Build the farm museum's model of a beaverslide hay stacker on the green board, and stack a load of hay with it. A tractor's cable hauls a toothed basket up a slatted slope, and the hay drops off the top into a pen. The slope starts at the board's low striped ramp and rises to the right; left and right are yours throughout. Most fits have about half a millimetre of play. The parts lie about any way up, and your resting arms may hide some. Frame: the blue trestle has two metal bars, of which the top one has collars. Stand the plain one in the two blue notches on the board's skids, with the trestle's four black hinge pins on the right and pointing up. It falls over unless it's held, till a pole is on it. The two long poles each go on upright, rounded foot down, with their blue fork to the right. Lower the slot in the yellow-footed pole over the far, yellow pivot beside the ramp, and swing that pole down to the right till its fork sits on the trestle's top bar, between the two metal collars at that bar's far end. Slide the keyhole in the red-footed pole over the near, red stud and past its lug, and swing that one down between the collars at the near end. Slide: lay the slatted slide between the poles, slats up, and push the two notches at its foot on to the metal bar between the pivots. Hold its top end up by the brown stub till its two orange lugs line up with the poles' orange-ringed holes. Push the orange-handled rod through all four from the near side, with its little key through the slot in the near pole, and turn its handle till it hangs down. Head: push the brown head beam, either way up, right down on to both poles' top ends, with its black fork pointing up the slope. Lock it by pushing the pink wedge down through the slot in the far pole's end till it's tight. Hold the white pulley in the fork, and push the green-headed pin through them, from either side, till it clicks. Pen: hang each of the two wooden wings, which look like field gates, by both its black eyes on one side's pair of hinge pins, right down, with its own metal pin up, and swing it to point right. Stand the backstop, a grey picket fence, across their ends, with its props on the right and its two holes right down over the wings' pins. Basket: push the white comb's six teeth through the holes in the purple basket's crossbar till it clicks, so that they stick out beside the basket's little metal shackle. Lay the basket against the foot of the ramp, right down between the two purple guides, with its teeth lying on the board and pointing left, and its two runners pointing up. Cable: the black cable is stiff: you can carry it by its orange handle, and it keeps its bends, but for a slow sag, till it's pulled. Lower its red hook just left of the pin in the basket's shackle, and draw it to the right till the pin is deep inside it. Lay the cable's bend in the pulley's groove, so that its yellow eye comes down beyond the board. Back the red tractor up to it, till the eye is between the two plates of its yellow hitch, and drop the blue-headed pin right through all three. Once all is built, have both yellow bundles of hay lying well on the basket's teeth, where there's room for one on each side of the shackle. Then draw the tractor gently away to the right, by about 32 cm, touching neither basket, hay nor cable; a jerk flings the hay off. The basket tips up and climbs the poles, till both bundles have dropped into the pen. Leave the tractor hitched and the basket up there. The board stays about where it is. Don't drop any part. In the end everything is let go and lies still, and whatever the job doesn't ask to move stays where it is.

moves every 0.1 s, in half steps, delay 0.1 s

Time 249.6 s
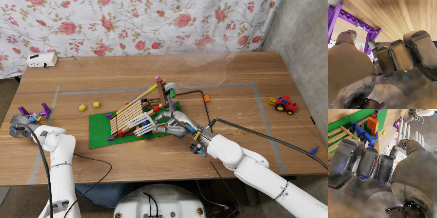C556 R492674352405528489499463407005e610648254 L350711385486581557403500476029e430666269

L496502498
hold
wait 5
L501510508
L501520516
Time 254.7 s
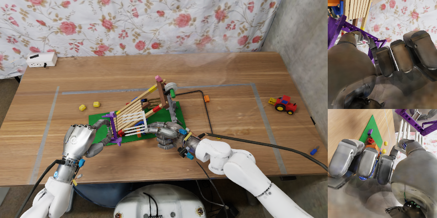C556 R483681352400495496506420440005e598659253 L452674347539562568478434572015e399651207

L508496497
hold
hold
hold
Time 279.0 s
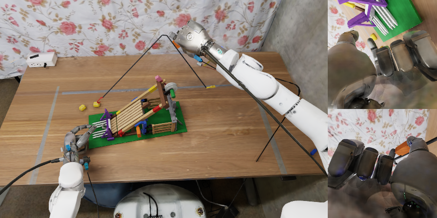C556 R514630416491555583561569461029e611622294 L424703367560538570425556533022e429668217

R461468455533484492490
R459472451530484494490
R463478450530484494490
R463482446532484494490
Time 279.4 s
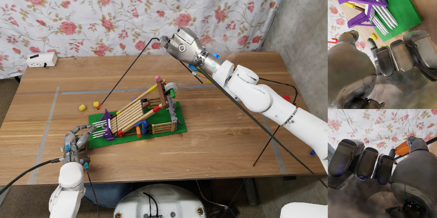C556 R506626406484536592569571484029e612623291 L424703367560538570424556533022e429668217

R464490442531484492490
R464498438531484492490
R468504436528486494490e504522476
R474514438522488495490
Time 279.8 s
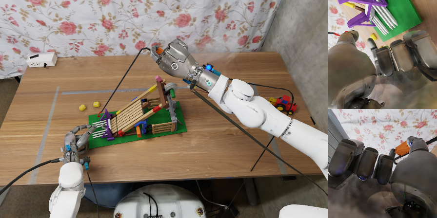C556 R498626394476516596574567507029e613626287 L424703367560538570424556533022e429668217

R481512453514492499490
R488504467510494501490
R497498484506496500490
R500492494
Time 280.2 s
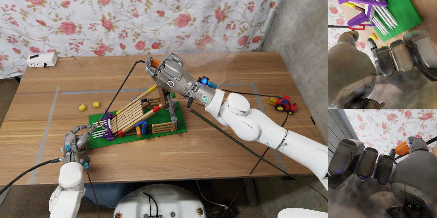C556 R495630387472511595574565514029e613629284 L424703367560538570424556533022e429668217

R504486500
R504486500
R504486500
R504486500
R504488502
R502492502
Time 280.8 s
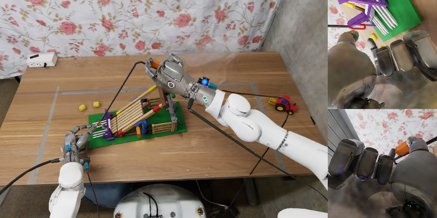C556 R495629387472510595574565515029e613629284 L424703367560538570424556533022e429668217

R502494502
R500498500
hold
hold
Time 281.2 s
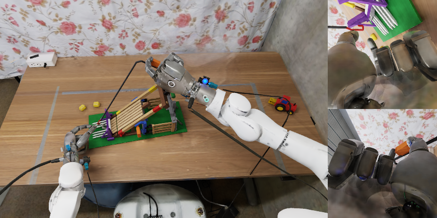C556 R496628387472509596574565515029e613629284 L424703367560538570424556533022e429668217

hold
R498512500
R496524500
R492536497
R490540497
R492536497
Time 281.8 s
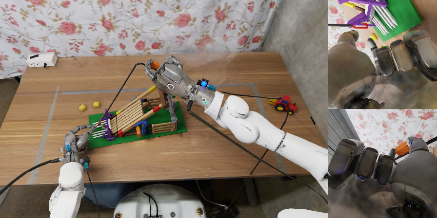C556 R495632387472509596574565516029e612631284 L424703367560538570424556533022e429668217

R492534497
R494522500
R496512500
R500504500
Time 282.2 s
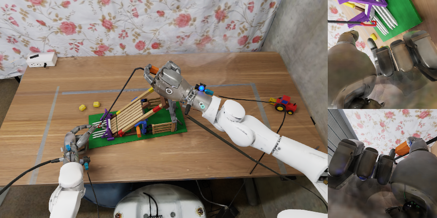C556 R494636387472509596574565515029e611633284 L424703367560538570424556533022e429668217

R498504498
R498504498
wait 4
R500506500502502500490
R500510500
